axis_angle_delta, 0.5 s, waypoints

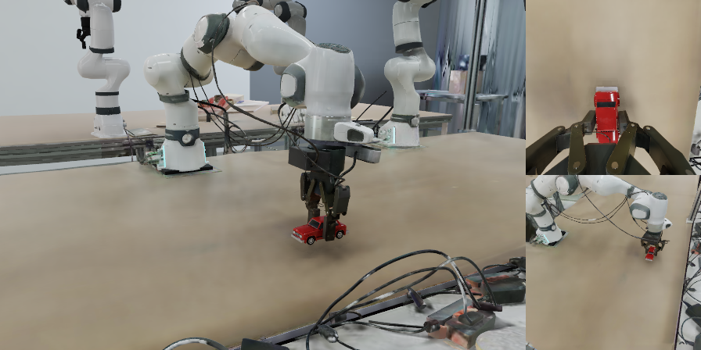R 784 44 41, 1 -5 -100, 100 -2 1, 39. Camera 1484 -453 376, -86 45 -25, 46 89 0

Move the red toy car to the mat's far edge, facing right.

position: 0.4 -0.5 -2.1; rotation: -0.13 0.56 0.82 1.2; gripper: 0.0
